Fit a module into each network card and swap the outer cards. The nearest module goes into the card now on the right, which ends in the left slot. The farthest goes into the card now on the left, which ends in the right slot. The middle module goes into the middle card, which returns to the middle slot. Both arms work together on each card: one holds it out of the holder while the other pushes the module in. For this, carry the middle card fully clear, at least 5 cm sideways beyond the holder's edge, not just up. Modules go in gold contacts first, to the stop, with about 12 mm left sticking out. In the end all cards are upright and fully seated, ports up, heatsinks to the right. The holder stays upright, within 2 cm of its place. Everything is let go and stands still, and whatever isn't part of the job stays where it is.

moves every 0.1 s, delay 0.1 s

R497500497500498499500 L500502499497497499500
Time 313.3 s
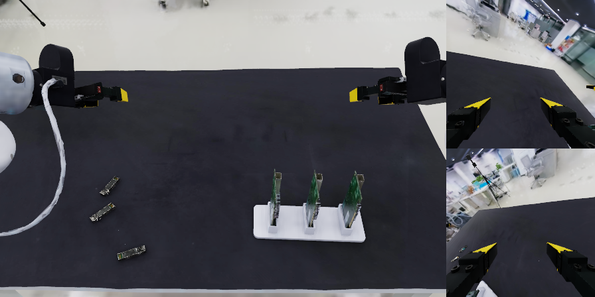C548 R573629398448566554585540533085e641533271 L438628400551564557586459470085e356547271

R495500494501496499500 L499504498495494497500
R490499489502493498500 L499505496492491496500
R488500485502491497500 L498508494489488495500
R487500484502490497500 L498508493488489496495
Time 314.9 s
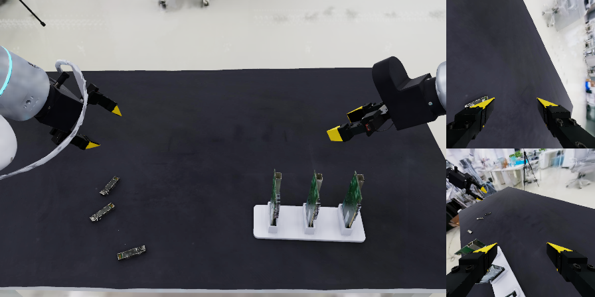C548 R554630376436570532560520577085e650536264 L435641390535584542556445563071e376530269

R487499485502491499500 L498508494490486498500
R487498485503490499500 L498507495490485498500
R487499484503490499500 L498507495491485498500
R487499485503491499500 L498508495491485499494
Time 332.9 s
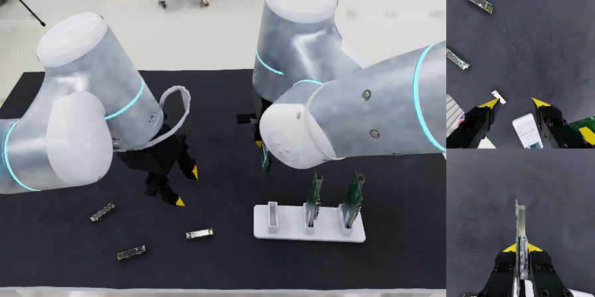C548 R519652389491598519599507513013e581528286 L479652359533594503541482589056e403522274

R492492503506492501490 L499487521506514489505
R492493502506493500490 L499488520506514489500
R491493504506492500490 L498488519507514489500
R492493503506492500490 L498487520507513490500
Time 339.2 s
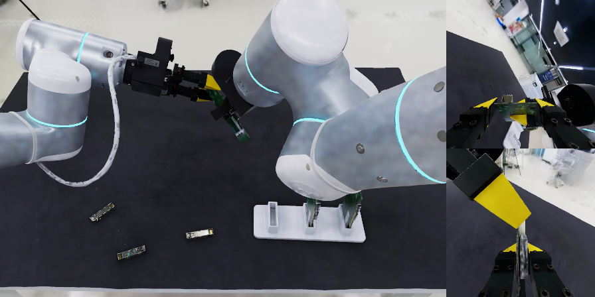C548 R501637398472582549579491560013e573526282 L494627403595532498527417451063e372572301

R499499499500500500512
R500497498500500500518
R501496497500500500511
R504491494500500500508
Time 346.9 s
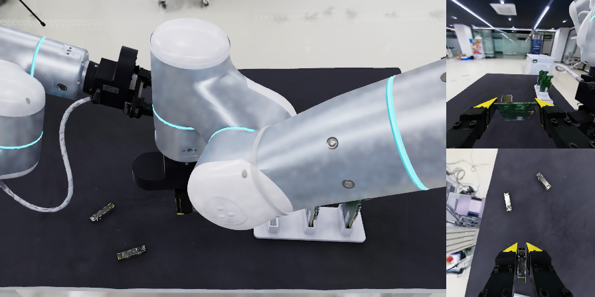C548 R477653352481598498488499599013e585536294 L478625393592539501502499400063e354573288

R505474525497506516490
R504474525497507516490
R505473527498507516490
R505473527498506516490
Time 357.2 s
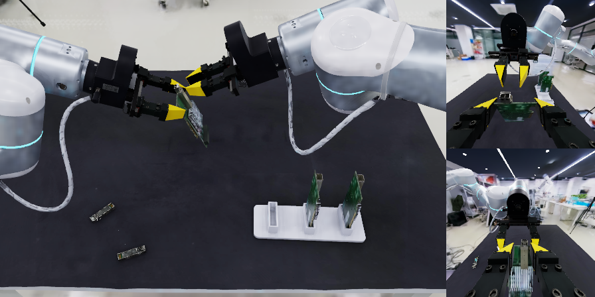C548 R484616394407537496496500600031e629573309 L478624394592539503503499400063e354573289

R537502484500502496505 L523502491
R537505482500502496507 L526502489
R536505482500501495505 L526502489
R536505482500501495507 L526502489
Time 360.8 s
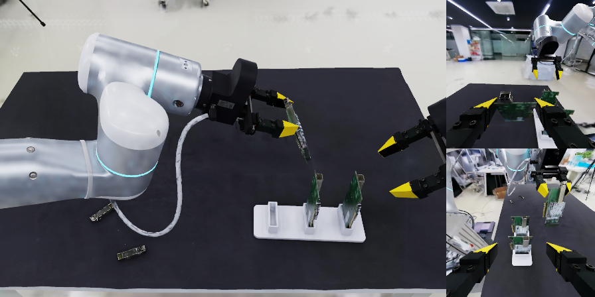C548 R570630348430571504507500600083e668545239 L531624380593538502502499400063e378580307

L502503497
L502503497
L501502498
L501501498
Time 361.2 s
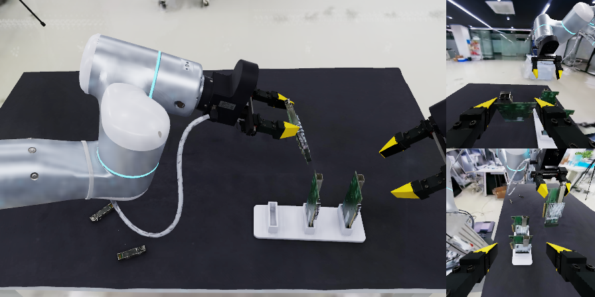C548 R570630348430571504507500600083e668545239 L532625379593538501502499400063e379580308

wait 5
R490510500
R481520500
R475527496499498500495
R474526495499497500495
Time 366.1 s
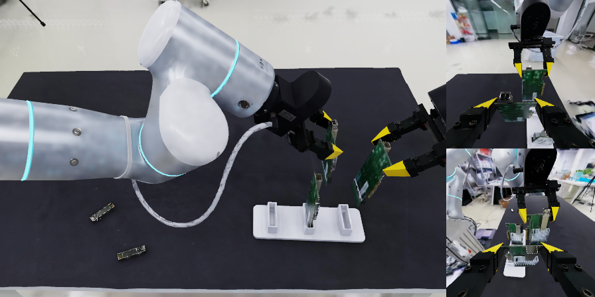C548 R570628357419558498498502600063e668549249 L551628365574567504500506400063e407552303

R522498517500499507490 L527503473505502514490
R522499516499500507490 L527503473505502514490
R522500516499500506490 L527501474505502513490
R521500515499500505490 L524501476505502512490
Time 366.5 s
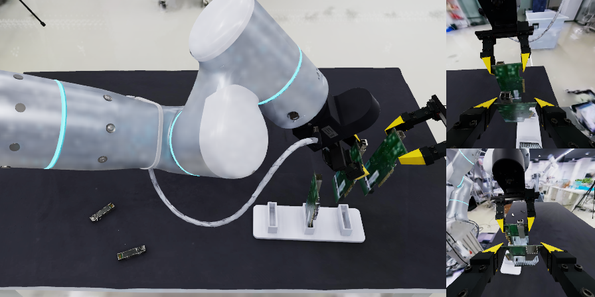C548 R577626362414550495495501600063e669551251 L561630354561579506498509400063e422541296

R515501511499500504490 L517500484504502508490
R513502510499500503490 L514500488503502507490
R512502508499499503490 L511502490502501506490
R512502508500500503490 L512501491503501505490
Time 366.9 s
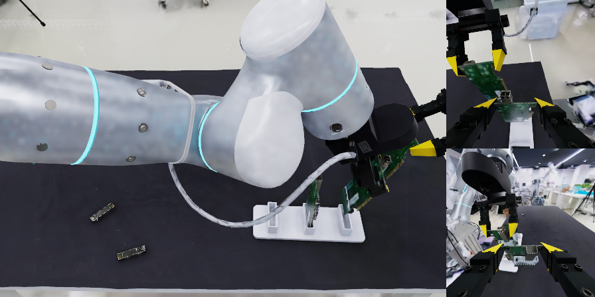C548 R581624365411546493493501600063e670554254 L566631348553585508495512401063e433535290

R511502507500500503490 L511501491502501505490
R507503504 L506500495501500503490
R507503505499500502490 L504501499
R507503504 L502504500501500501490
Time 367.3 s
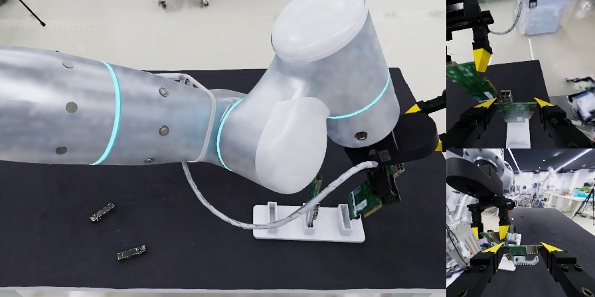C548 R584624367410542492492501600063e670555255 L569631345549587509494514401063e438533287

R508503505499500502490 L501506500
R507502504 L502504499
R507503504500500502490 L502503500500500501490
R506503503 L502503500
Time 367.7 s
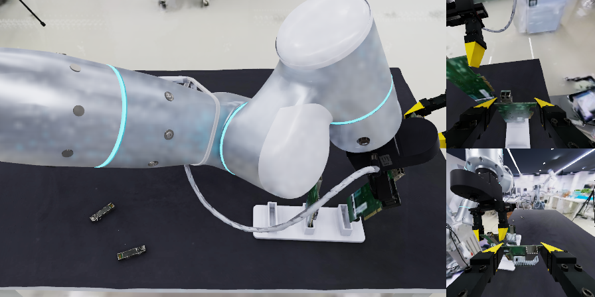C548 R586623368409540491491501600063e670556256 L569634344548587509493514401063e439534287

R507503503499500501490 L503503500
R505503502 L502502500
R503503502
R501504500 L500499502
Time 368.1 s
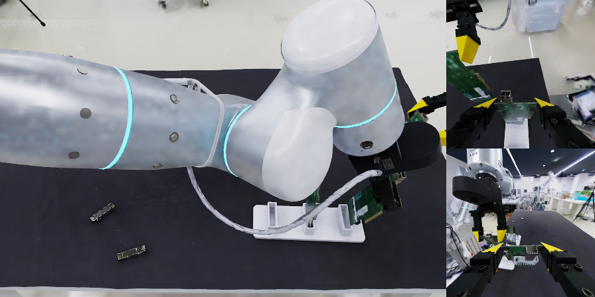C548 R587623369408539491491501600063e671557257 L570635344547588509493514401063e440534287

R501504500 L500499502
R501504500 L500499502
R501503500 L500499502
hold
hold
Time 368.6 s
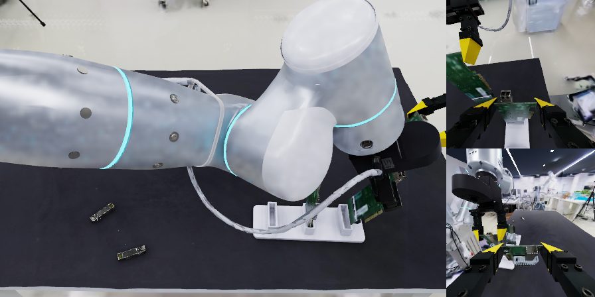C548 R587624369408539491491501600063e671557257 L570634344548587509493514401063e440534287

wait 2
L497502500
L495503501
L492505500500499500490
L491506501
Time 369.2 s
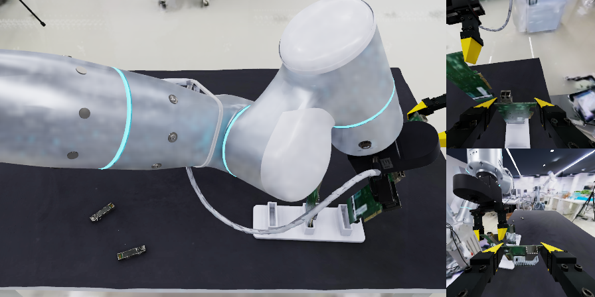C548 R587624369408539491491501600063e671557257 L569635345548587510494515401063e440534288

L494507500
L497507500
L498507499
L499508498
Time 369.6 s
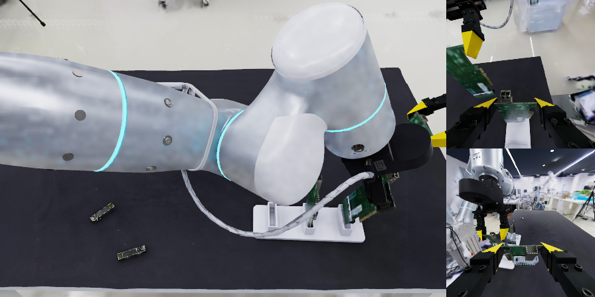C548 R587624369408539491491501600063e671557257 L568636345548587510494515401063e439534288

L500507497
L501505496
L501503495
L502503494
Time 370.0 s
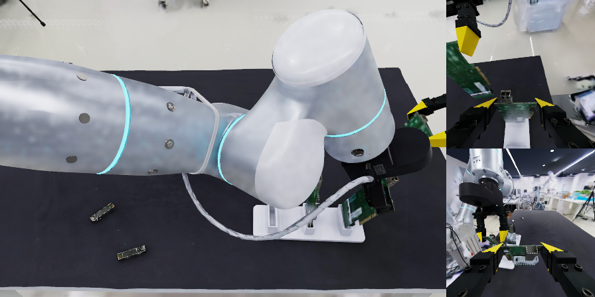C548 R587624369408539491491501600063e671557257 L568638344548587510495514401063e440535288

L502502495
L501502496
L500502499498500500490
L500502501497500499490
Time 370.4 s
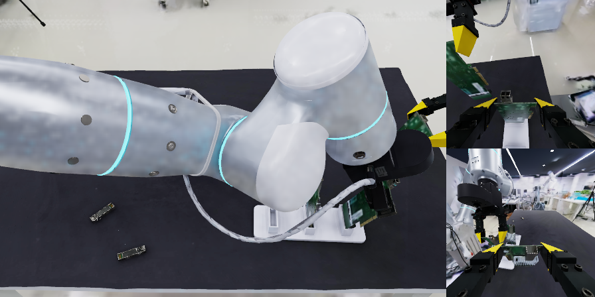C548 R587624369408539491491501600063e671557257 L568638344548587510495514401063e440535289

L499501503496500499490
L498502504495500499490
L498501504495500499490
L498501504496500499490
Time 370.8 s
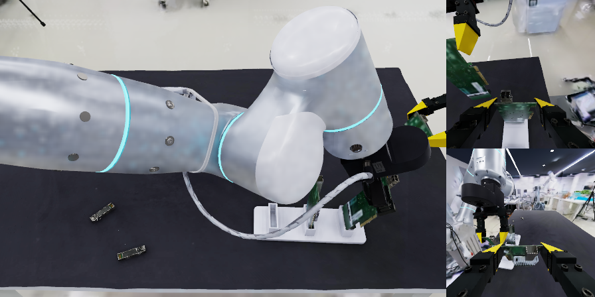C548 R587624369408539491491501600063e671557257 L568638345549587505494509401063e438537291

L498502504496500499490
L499502505496500499490
L497502504497500498490
L496501503498500497490
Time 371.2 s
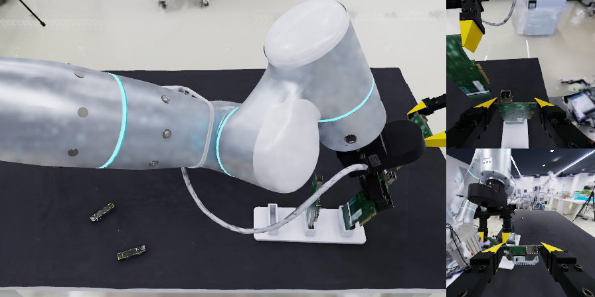C548 R587624369408539491491501600063e671557257 L568639346550586501494505400063e436539293

L494501502498500496490
L493501502498500496490
L493502501498500496490
L493502501498500496490
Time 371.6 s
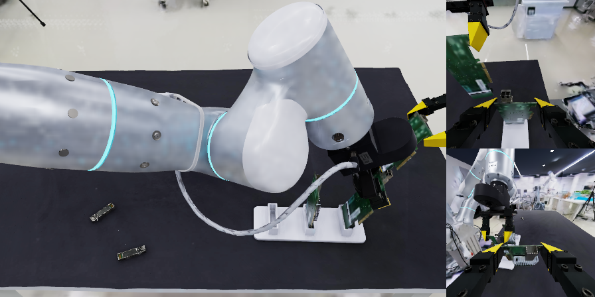C548 R587624369408539491491501600063e671557257 L567638347555584500494504400063e432541296

L493502500498500496490
L493502500498500496490
L493502501498500496490
L493502501498500495490
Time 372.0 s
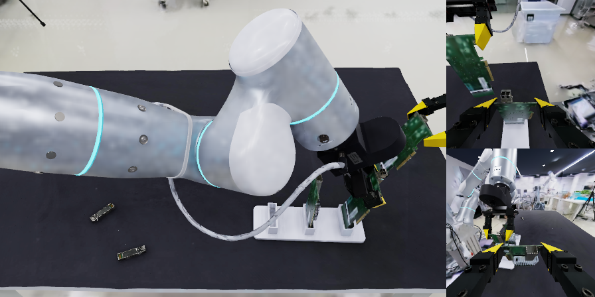C548 R587624369408539491491501600063e671557257 L565638347559580499493504400063e427544299

L492502501497500495490
L492503501497500495490
L492503502498500495490
L492502501498500495490
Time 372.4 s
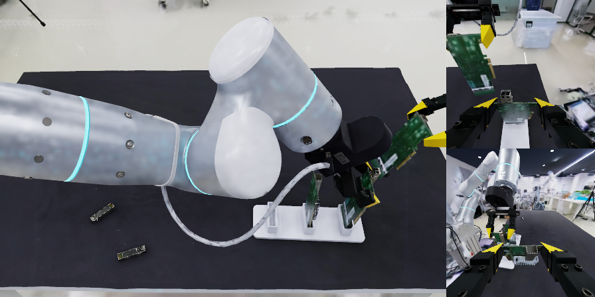C548 R587624369408539491491501600063e671557257 L563639348565576497493502400063e421548302

L492503501497500495490
L493504501497500494490
L493504502498500494490
L493505501497500495490
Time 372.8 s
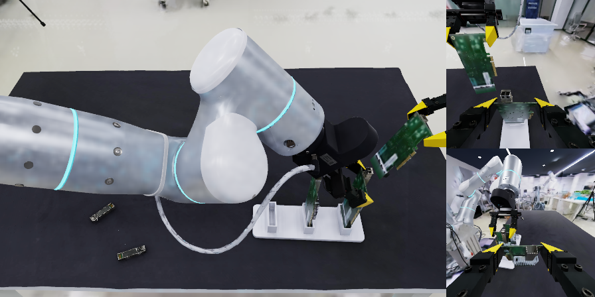C548 R587624369408539491491501600063e671557257 L560640349570571496492501400063e416553305

L495503501498499497490
L497503501
L499504499499500499490
L500505499
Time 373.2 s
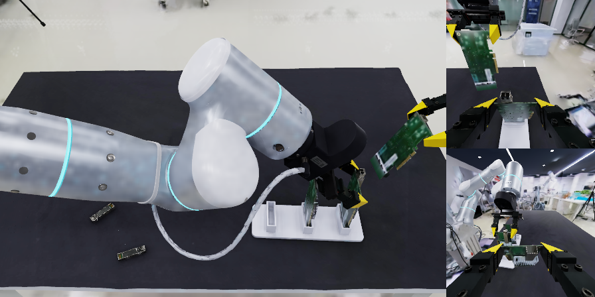C548 R587624369408539491491501600063e671557257 L559641349572569495493500400063e413556307

L500504499
L500504499
L500504499
L500504499
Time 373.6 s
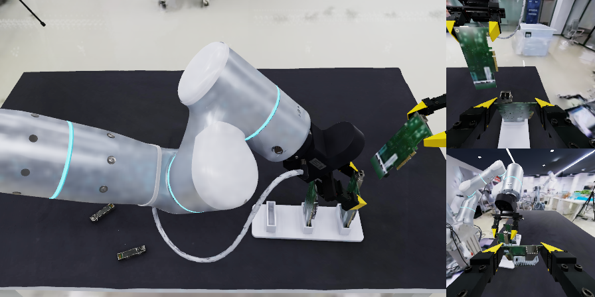C548 R587624369408539491491501600063e671557257 L559643349572569495493500400063e413558308

L500504499
L499504499
L499504499
L499503499
L499503499
L499504499
L499504499
L499503499
L499503499499501499507
L499503499
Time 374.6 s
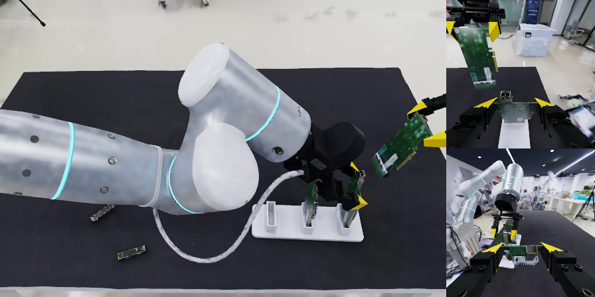C548 R587624369408539491491501600063e671557257 L559643349573569495493500400063e413558308

L498503499499500500519
L498502499500500501519
L496498499500500500514
L495493499500500500505
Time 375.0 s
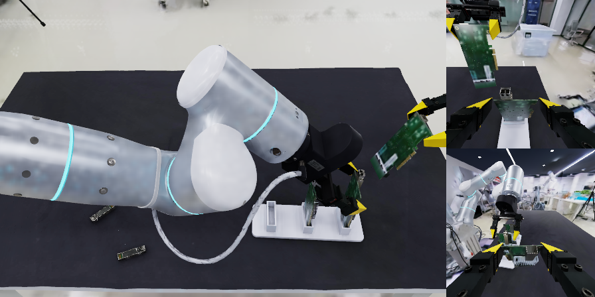C548 R587624369408539491491501600063e671557257 L558644349572569494493499400082e411558308

L485484501
L476477503
L470473504500499501500
L468474504500498503500
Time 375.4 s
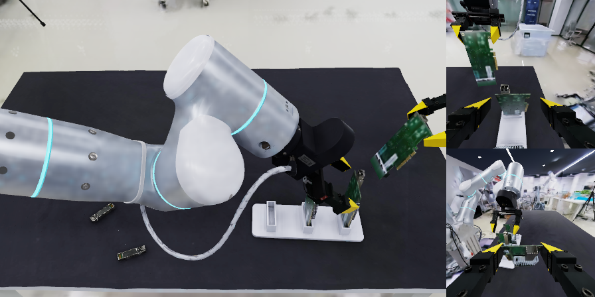C548 R587624369408539491491501600063e671557257 L551638348572569493492498400084e406553304

L467475503500497505500
L467476501500497507500
L467477500500497508494
L466477500500497508494
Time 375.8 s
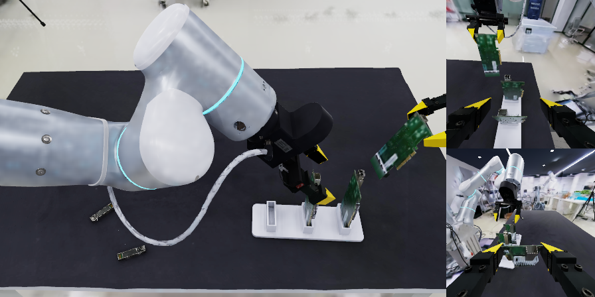C548 R587624369408539491491501600063e671557257 L539631347565576493496494400082e399543295

L464482500501496508493
L463486501501496508500
L463495499500496509495
L463500500500496509500
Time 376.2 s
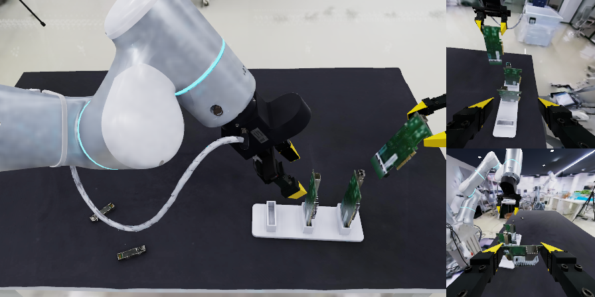C548 R587624369408539491491501600063e671557257 L525627346556583495502492400074e395534285

L464506498500496508495
L466509498500496508500
L467514497500496508500
L468515498500496508500
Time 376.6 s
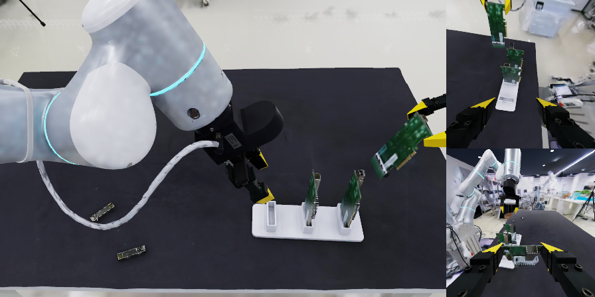C548 R587624369408539491491501600063e671557257 L512632345546589497508492401069e392529279

L468516497500496508495
L468516497500497507495
L468516497500497507494
L467517497499496508500
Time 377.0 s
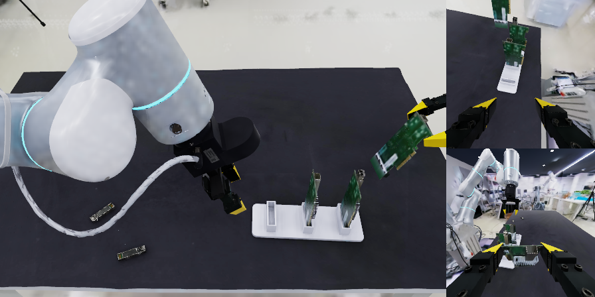C548 R587624369408539491491501600063e671557257 L499639344536593498513493401063e390527275

L468517497499496508500
L469516497500496508500
L469516497500496508495
L469516496500497507495
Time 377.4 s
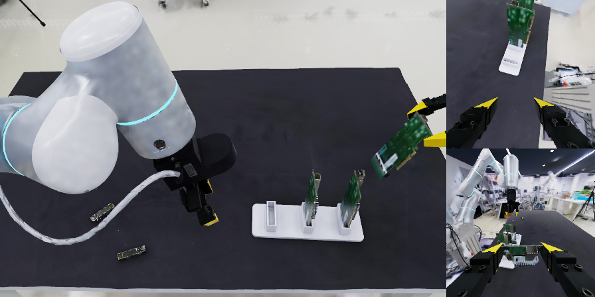C548 R587624369408539491491501600063e671557257 L486647342524597499520494402059e390525272

L469516497500497507494
L468517496499496508500
L468517497499496508500
L469517497500496507500
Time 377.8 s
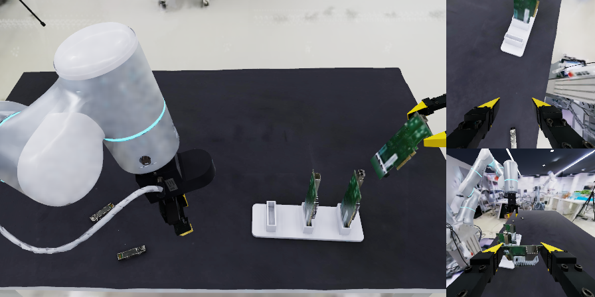C548 R587624369408539491491501600063e671557257 L475654341515599499525496403054e389524271

L471516497500496507495
L476513497499497506495
L481510498499498505500
L489505500
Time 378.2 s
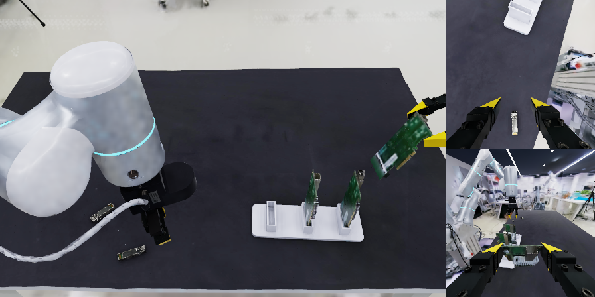C548 R587624369408539491491501600063e671557257 L465660340506600499529497404050e390524270

L491504501501499502500
L491504501501499502500
L491504500500499502500
L493503499
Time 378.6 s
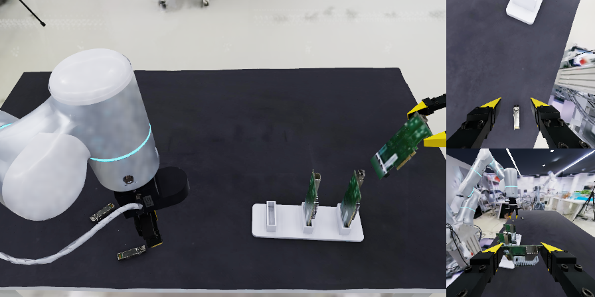C548 R587624369408539491491501600063e671557257 L461662340503600499531498405050e390524270

L494503499500499502500
L495503499
L496502499
L496502500500500501500
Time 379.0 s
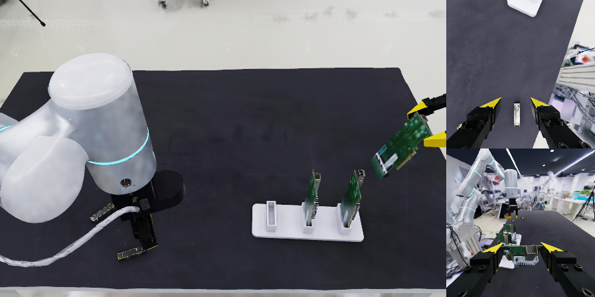C548 R587624369408539491491501600063e671557257 L459663339502600499531498405050e390524270

L495502500500499502500
L496501500
hold
L500499502
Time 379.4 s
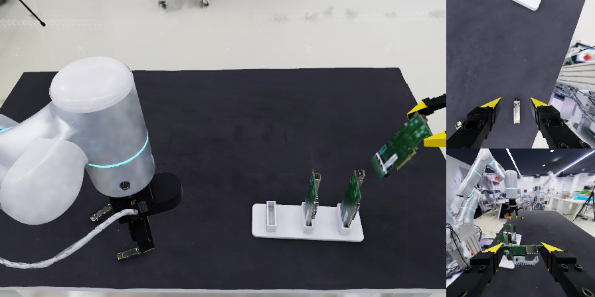C548 R587624369408539491491501600063e671557257 L457664339500600498532499405050e391524270

L500499502
hold
hold
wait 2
L496510498500500500486
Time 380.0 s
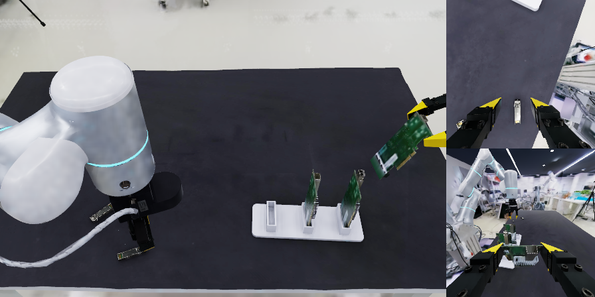C548 R587624369408539491491501600063e671557257 L457664339500600499532499405050e391524270

L492520495500499500486
L491526492499499500487
L492526491498499500493
L496521493498500500495
